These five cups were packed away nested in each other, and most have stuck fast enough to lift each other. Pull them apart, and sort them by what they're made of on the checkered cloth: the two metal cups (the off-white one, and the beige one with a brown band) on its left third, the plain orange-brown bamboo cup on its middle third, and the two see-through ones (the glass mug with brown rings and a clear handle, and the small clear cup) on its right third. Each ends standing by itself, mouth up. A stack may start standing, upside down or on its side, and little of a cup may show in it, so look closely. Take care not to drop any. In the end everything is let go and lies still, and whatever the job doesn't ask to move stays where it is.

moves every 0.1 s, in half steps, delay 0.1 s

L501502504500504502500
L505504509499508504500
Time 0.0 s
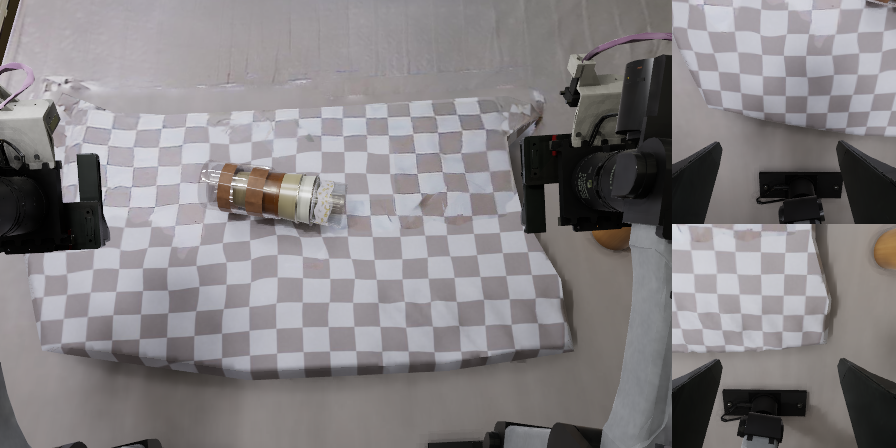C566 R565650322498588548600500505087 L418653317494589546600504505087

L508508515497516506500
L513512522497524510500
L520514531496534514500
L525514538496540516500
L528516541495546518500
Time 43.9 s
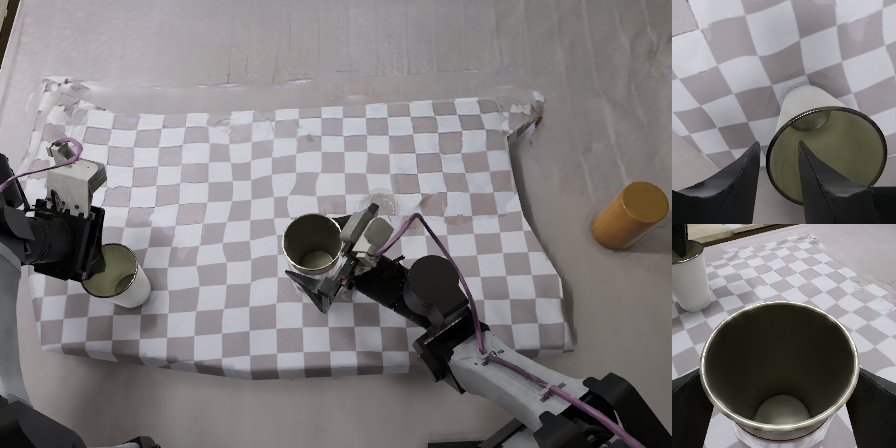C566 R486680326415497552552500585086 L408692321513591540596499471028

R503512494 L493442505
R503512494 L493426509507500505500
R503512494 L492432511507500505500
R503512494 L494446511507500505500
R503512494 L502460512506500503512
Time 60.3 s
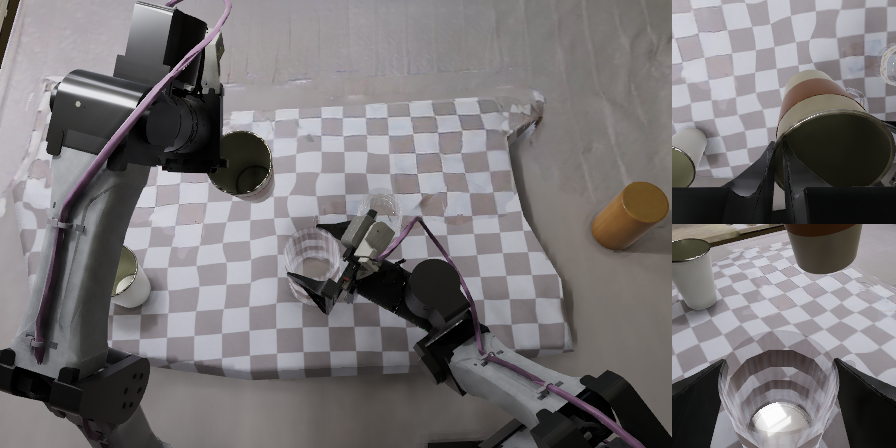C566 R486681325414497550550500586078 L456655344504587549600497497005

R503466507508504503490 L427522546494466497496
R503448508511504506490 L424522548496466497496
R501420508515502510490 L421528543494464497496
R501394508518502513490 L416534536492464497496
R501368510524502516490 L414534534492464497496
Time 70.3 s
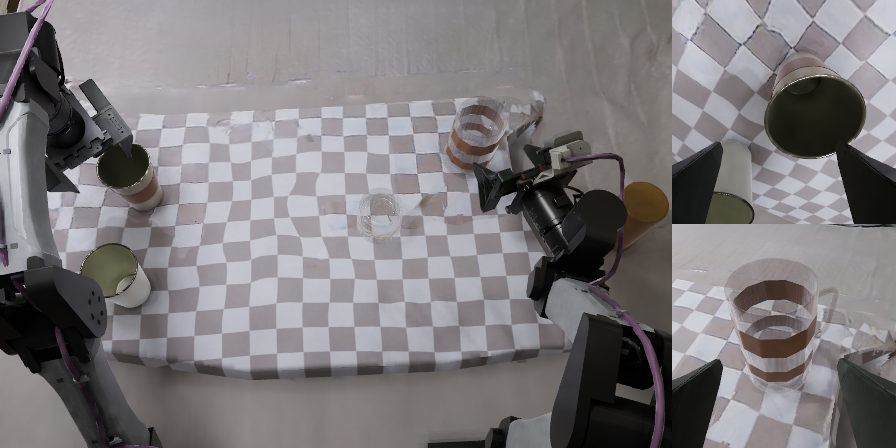C566 R562685362466503594594503534086 L413681358484595526581498558087

R492450501516498500500 L579472540520534503500
R492450501516498500500 L581476528520534501500
R492448501516498500500 L585474525524536501500
R492448501516498500500 L586472517522536501500
R492448501516498500500 L594468510522538499500
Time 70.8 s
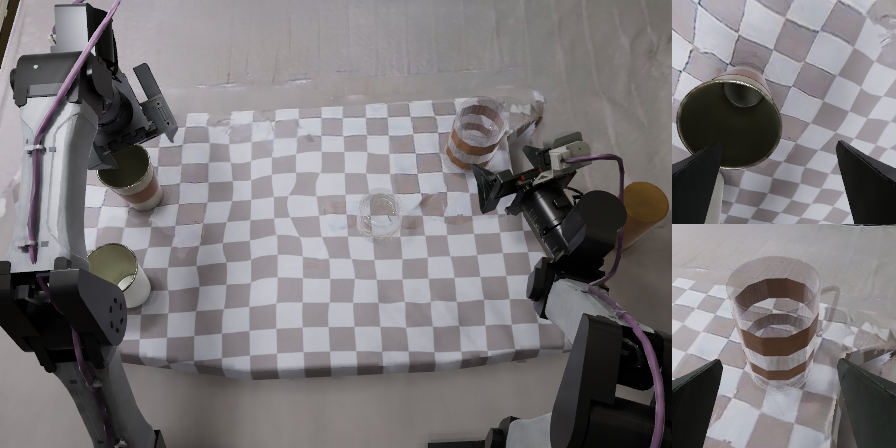C566 R562686362465504594594503534086 L428682365487592538591496541087

R492448501516498500500 L598470508526540500500
R492448501516498500500 L592476503524536500500
R494454501514498500500 L596482496522538499500
R494470501508498503500 L596486492523538497500
R495484503 L593488489523538497500
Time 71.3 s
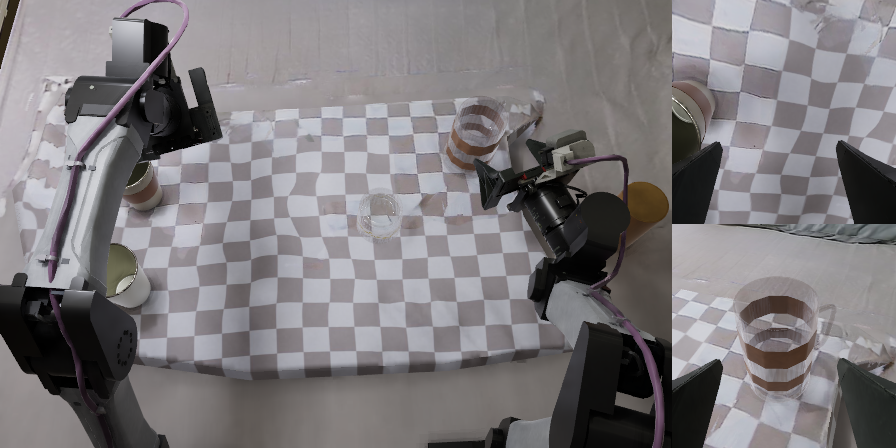C566 R561681362465499594594500535086 L443684366494585552597494521087

R495488503 L594490481523538497500
R495488503 L594494477523540497500
R497488504 L593494473523538497500
R497488504 L591498469523538497500
R495488503 L590502463523538497500
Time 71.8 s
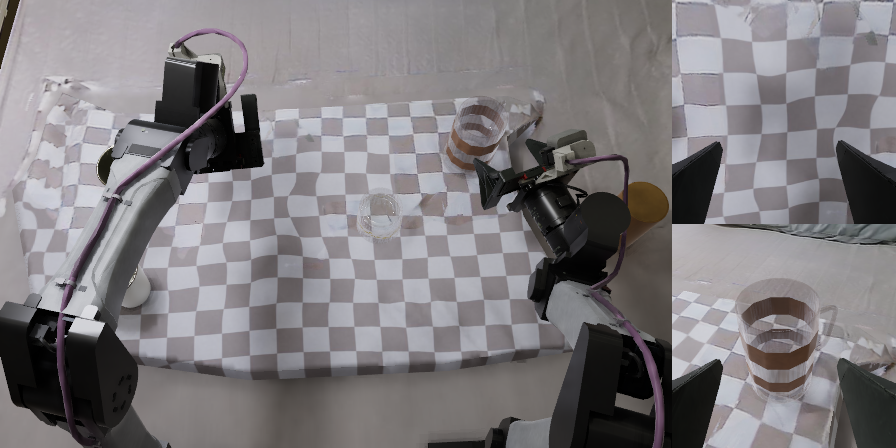C566 R561681362465499594594501535086 L459689362505578563600493501087

R497488504 L587504458523538497500
R497488504 L586508454523538497500
R497488504 L584508450523538495500
R497488504 L582510447521540495500
R497488504 L581510443521540495500
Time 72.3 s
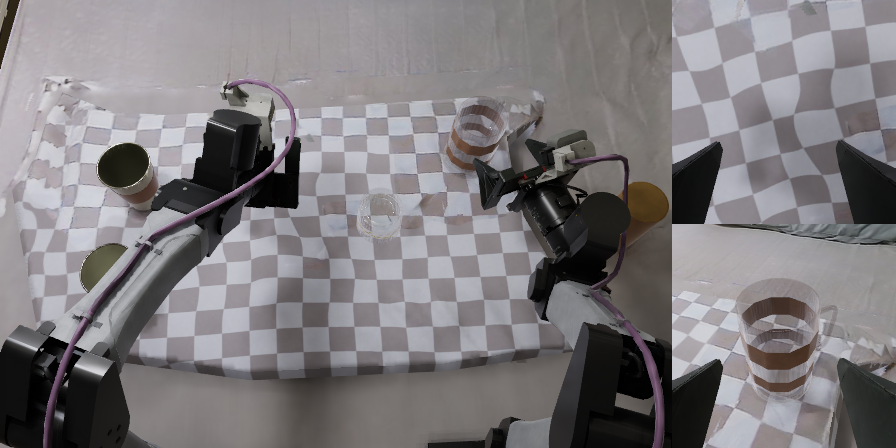C566 R561681362465499594594501535086 L471695355516569570598494483087

R497488504 L579510443523540495500
R497490504 L577510441523540495500
R497490504 L576510438523540495500
R499490504 L576510436523540495500
R499490504 L571506442521538495500
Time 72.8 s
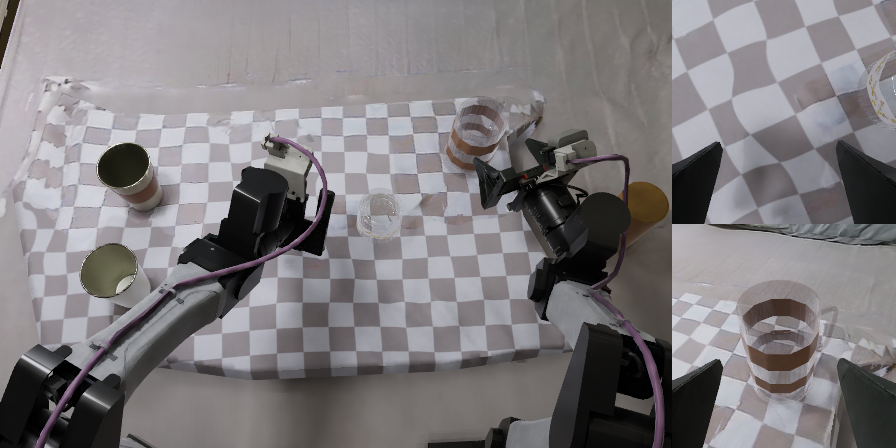C566 R561680362465498594594502535086 L485704343534558574592497461087

R499490504 L574502448521536495500
R499490504 L573496458521534495500
R499490504 L566492465519530495500
R499490504 L560492476515526496500
R501492504 L555494484512524498500
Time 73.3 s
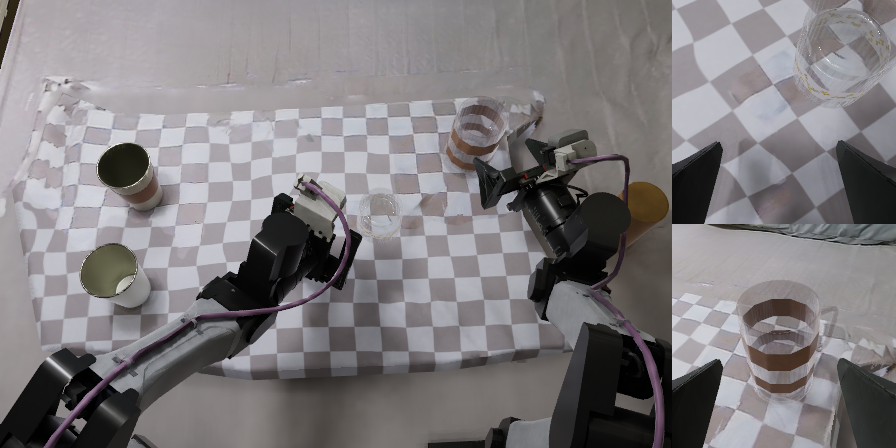C566 R561680362465498594594502535086 L495706336546548574585500447087

R501492504 L554498490508522497500
R501492504 L548506489506520499500
R501492504 L542504490504518499500
R501492504 L539496496504516499500
R499492504 L538494500504514499500
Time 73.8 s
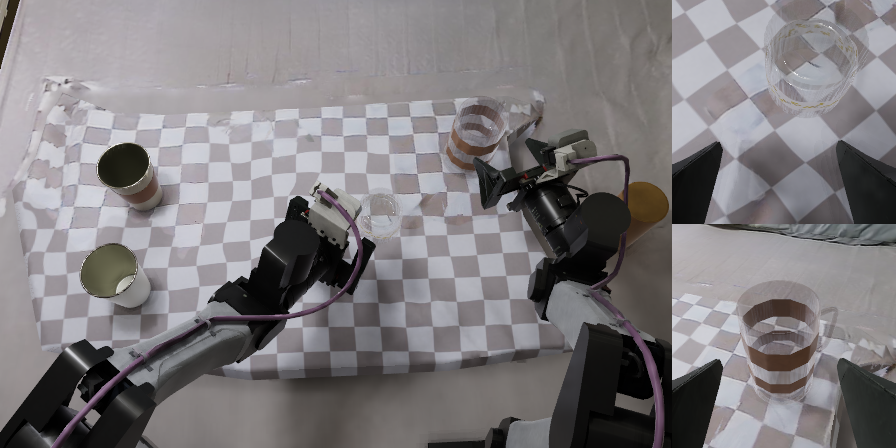C566 R561680362465498594594502535086 L499707335550546573582502443087

R499492504 L544490502505514497500
R502492502 L547484507507514495500
R502492502 L543474508509514495500
R502494502 L539468510509514493500
R502494502 L539466508509512493500
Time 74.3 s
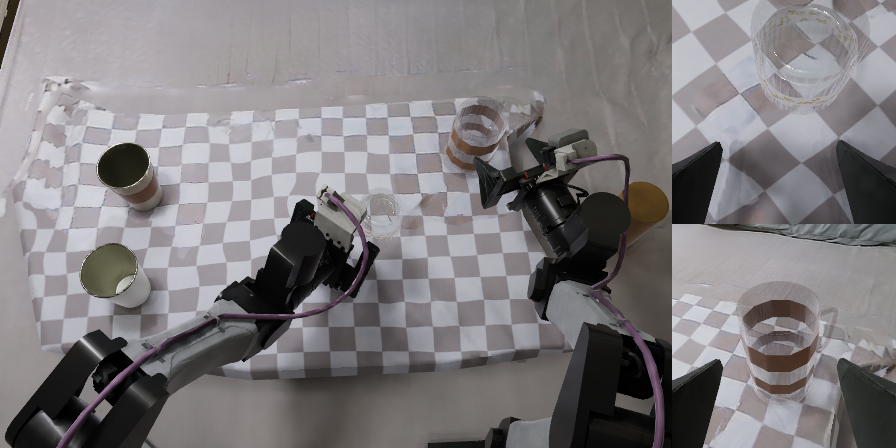C566 R561680362465498594594502535086 L500710335550547572581502442087

R502494502 L537468507509512493500
R500494502 L537468507509512493500
R500494502 L537468507509512493500
R502494502 L535470507507512493500
R502494502 L537470507507512493500
R502494502 L530476502507510495500
R500494502 L526482502505510497500
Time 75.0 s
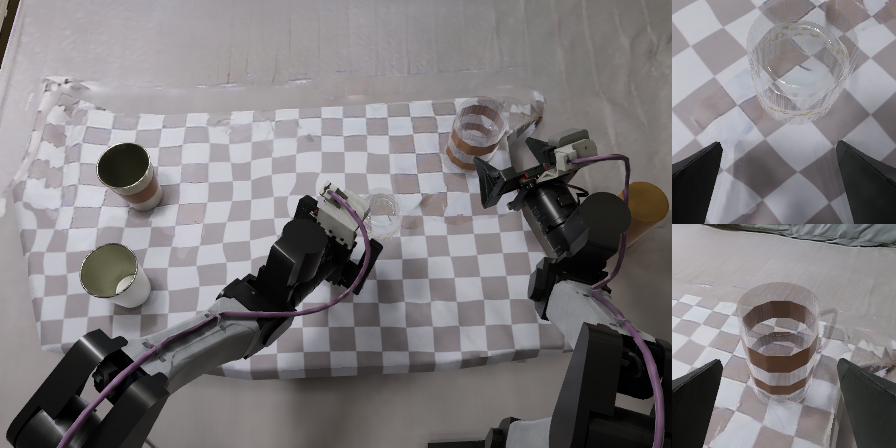C566 R561680362465498594594501535086 L502708336552545572580502441087

R500494502 L524484501505508497500
R502496502 L522484501505508497500
R502496502 L522484501505508497500
R502494502 L522484501505508497500
R500496502 L522484501505508497500
R500496502 L522484501503508496500
R502496502 L518486503503506496500
R502496502 L512492502
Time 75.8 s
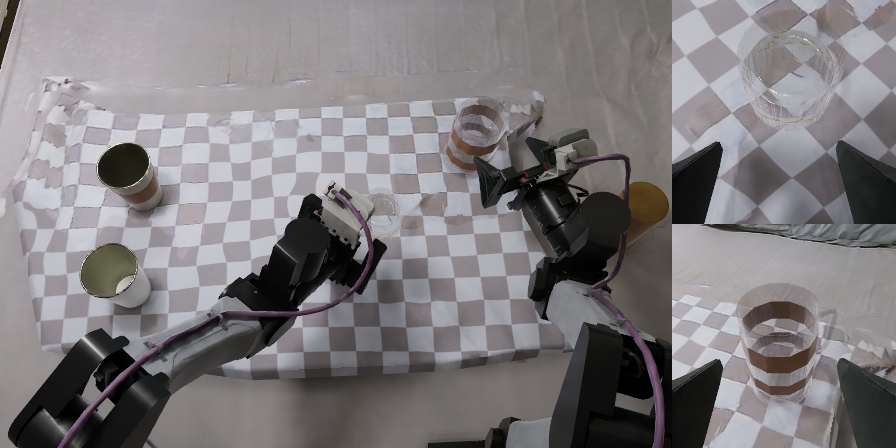C566 R561680362465498594594501535086 L504706336555544572579502439087

R502496502 L508496499
R502496502 L508496499
R502496502 L506496499
R500496502 L506496501
R500496502 L506496501
L506496501
L506496501
L506496501
L506496501
L504496501
hold
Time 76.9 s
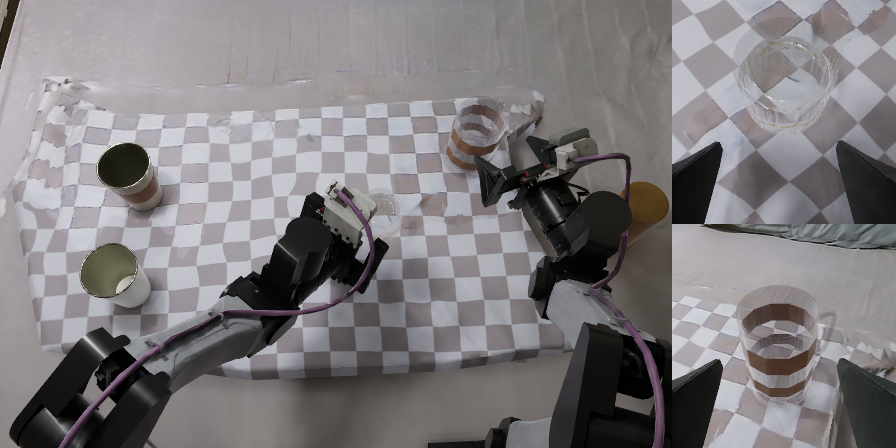C566 R561679362465497594594501535086 L505706336555543571578502438087

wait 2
L511498508
L520496517
L530496527
L534500533500502502500
L533504535
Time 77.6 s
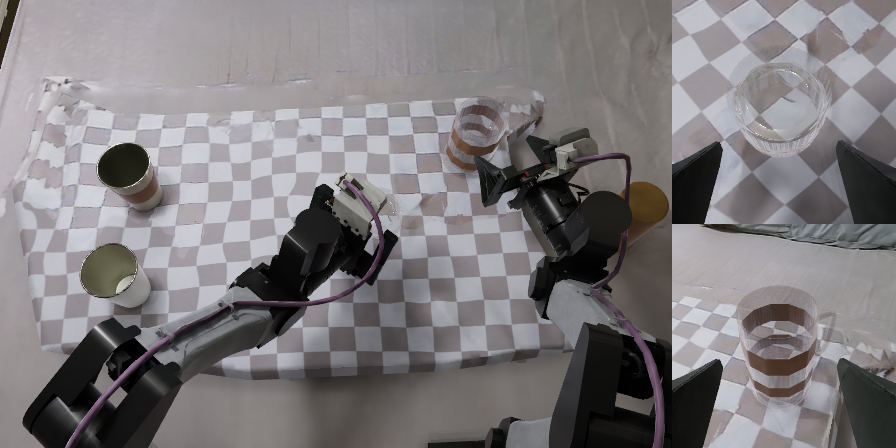C566 R561679362465497594594501535086 L510705341557542571578502437087

L531506537
L526506530
L521506525
L510508514
L503508505
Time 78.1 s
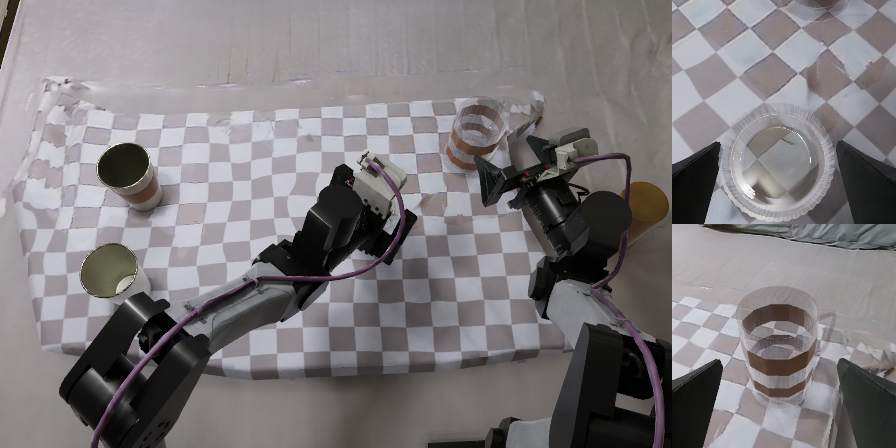C566 R561679362465497594594501535086 L516705347557542571577502437087

L498508498496498501460
L496508497498498502460
L496508497498500502460
L496508497498498502460
L496508497498498502460
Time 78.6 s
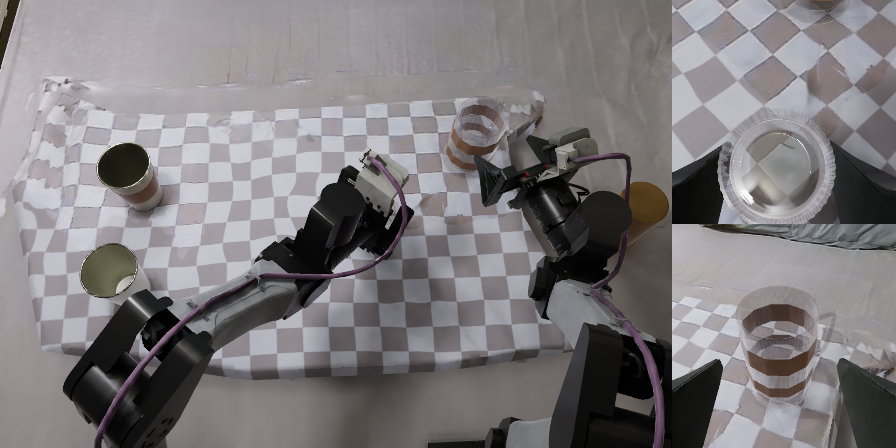C566 R561679362465497594594501535086 L516705347557542571577502437070

L496508497
L498490500
L498474500498498500490
L500444500499498494490
L500416502500498488490
L500416502502498486490
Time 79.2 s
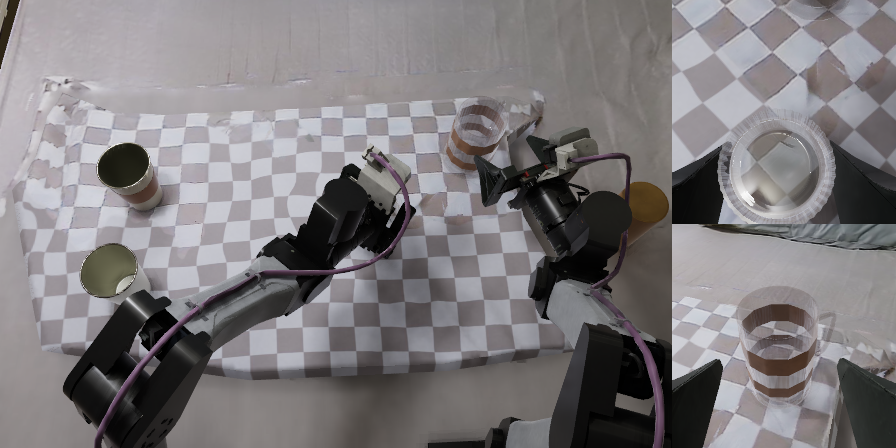C566 R561679362465497594594501535086 L516704347556546569577502436070

L504408511498494473490
L504414517491490462490
L503424519482490455490
L499428520477488450490
L499430524474488446490
